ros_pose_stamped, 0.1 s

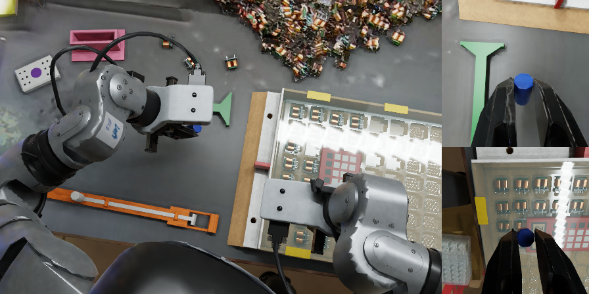R 204 -68 103, -3 12 -99, 95 31 1, 15. L 243 140 67, 25 -49 -84, -90 -43 -2, 15. Camera 100 17 724, 20 11 -97, 47 -88 0
right_pose: {position: {x: 0.2039, y: -0.0681, z: 0.1033}, orientation: {x: -0.586, y: -0.808, z: -0.040, w: 0.049}}
right_gripper: {position: 0.0145}
left_pose: {position: {x: 0.2433, y: 0.1402, z: 0.0667}, orientation: {x: 0.809, y: -0.515, z: 0.244, w: 0.145}}
left_gripper: {position: 0.0149}

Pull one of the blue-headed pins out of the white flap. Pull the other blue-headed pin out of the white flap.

right_pose: {position: {x: 0.2151, y: -0.0806, z: 0.1043}, orientation: {x: -0.583, y: -0.812, z: -0.023, w: 0.013}}
right_gripper: {position: 0.0000}
left_pose: {position: {x: 0.2321, y: 0.1527, z: 0.0642}, orientation: {x: 0.818, y: -0.520, z: 0.213, w: 0.125}}
left_gripper: {position: 0.0000}
